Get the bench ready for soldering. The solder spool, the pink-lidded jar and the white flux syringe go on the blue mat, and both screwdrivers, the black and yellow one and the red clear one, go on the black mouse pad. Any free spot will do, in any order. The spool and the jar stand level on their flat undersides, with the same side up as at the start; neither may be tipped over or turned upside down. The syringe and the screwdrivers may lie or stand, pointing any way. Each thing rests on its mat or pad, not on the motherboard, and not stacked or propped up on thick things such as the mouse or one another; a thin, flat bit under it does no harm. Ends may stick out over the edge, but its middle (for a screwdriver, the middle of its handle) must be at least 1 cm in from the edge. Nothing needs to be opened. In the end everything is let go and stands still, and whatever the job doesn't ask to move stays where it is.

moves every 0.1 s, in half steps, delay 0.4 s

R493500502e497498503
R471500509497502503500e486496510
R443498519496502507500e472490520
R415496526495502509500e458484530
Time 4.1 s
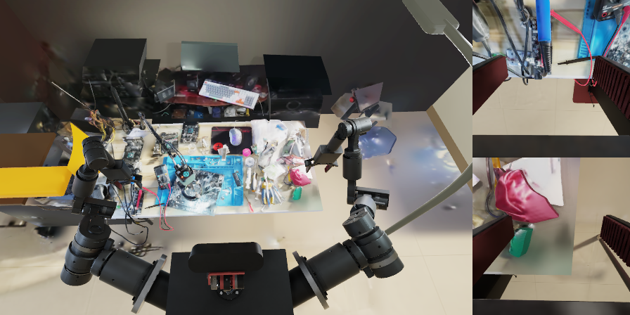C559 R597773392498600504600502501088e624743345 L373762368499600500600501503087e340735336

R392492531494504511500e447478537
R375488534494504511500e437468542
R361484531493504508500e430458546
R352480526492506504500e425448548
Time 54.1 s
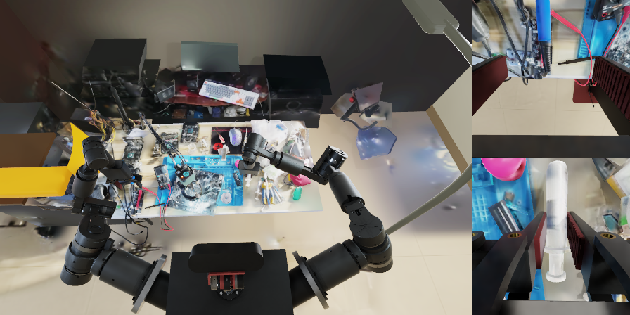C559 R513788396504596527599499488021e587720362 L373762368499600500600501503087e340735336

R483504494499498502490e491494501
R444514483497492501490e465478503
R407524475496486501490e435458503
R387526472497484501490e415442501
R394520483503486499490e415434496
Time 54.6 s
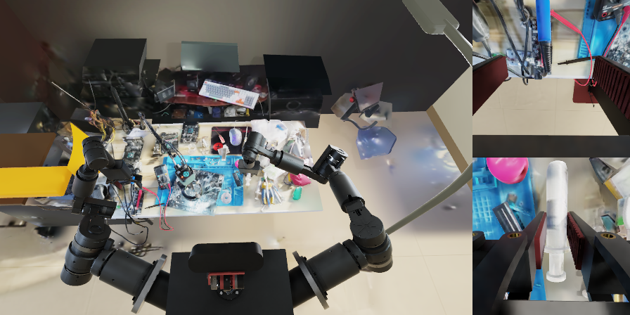C559 R512787397503596527599501488021e584718363 L373762368499600500600501503087e340735336

R417512497505490497490e425438491
R448504504504496499490e450458492
R480500504e480482495
R496500501
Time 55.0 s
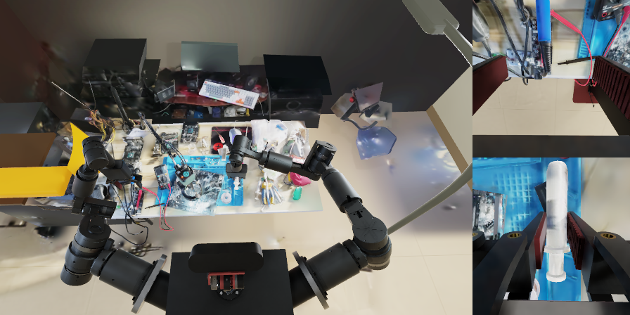C559 R492793392500597525600501497021e573710363 L373762368499600500600501503087e340735336

hold
hold
hold
R499506502
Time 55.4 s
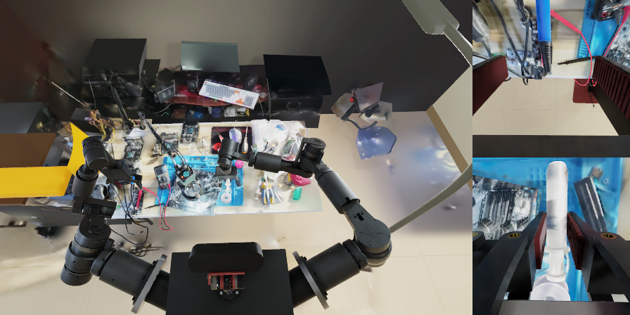C559 R485793392500596527600501499021e565704362 L373762368499600500600501503087e340735336

R500512500
R502516501
R502516501
R500510500
R500508500
R500506500
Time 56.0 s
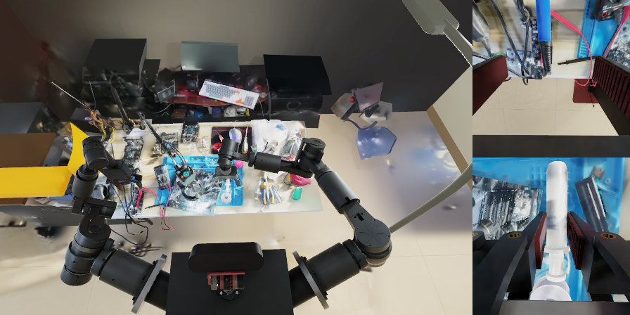C559 R485795392499596527600501499021e565704362 L373762368499600500600501503087e340735336

R500504500500500500516
R500502500500500500516
R500502500500500500515
R501500498500500500505
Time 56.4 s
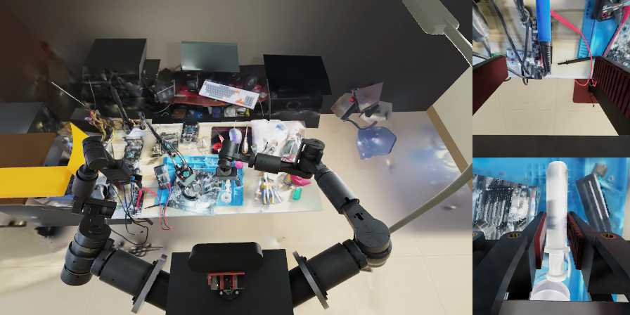C559 R485796392499596527600501499021e565705362 L373762368499600500600501503087e340735336

hold
hold
hold
R500490500
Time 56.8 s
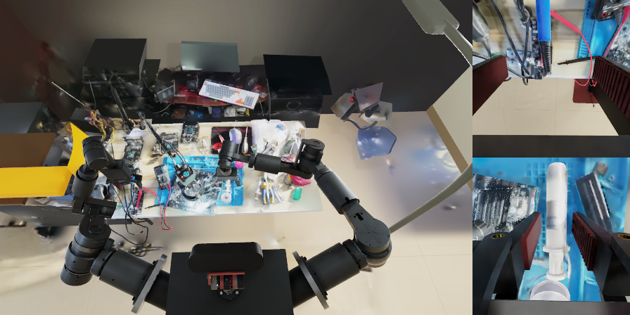C559 R485797392499596527600501499035e565705362 L373762368499600500600501503087e340735336

R500478500
R500474500500500500540
R499472502500500500540
R500484500500500500540
R500494500500500500521
R500498500500498500510
hold
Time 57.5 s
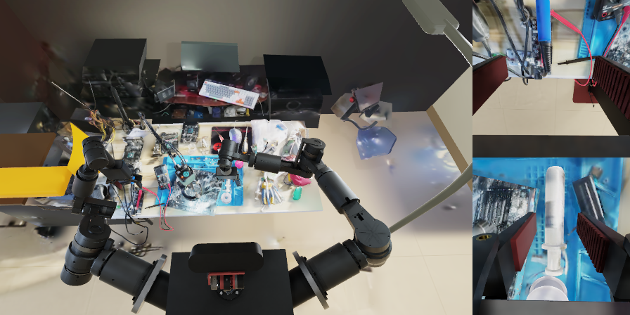C559 R486793392500596527600500499064e565704362 L373762368499600500600501503087e340735336

hold
hold
hold
R496464486e497482503
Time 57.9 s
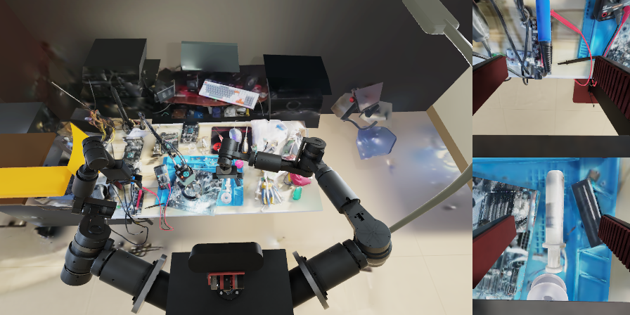C559 R486792392500596527600500500084e565702362 L373762368499600500600501503087e340735336

R492386455499502502500e491442508
R495330433e490410509
R500354443502498501500e492420506
R503430473e494460500
R500482494
hold
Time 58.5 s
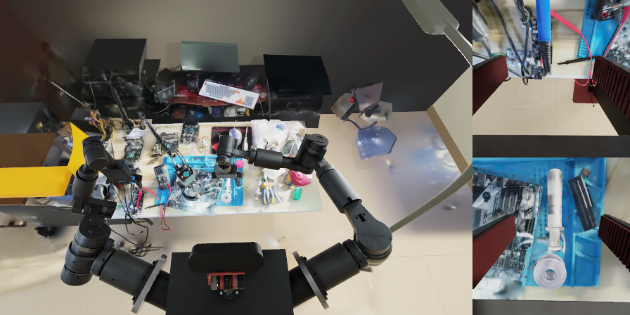C559 R485773384500596527600501498084e565695363 L373762368499600500600501503087e340735336

hold
hold
hold
hold
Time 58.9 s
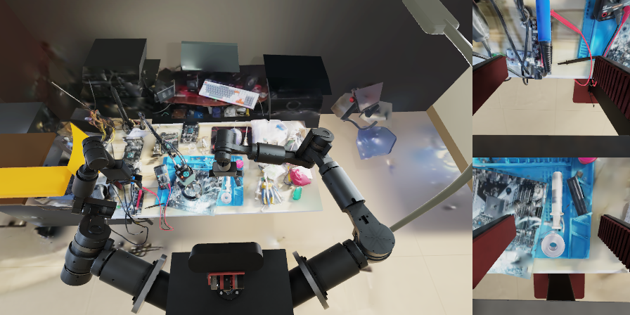C559 R484763381499596528600501500084e564688364 L373762368499600500600501503087e340735336

hold
hold
hold
hold
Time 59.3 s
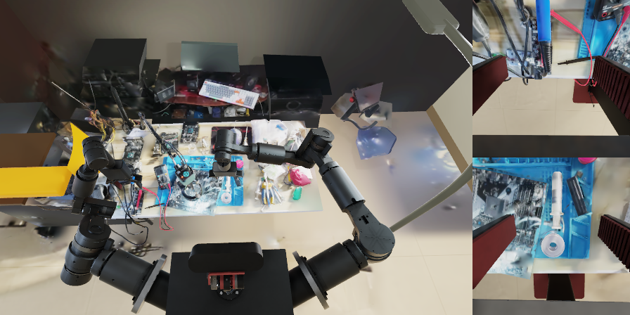C559 R485763381499596528600501499084e564688364 L373762368499600500600501503087e340735336

hold
hold
hold
hold
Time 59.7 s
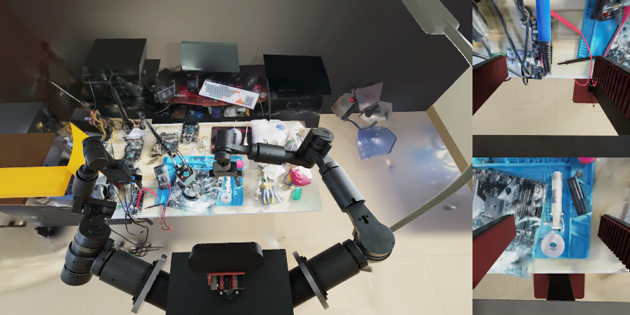C559 R485763381499596528600501499084e564688364 L373762368499600500600501503087e340735336

done
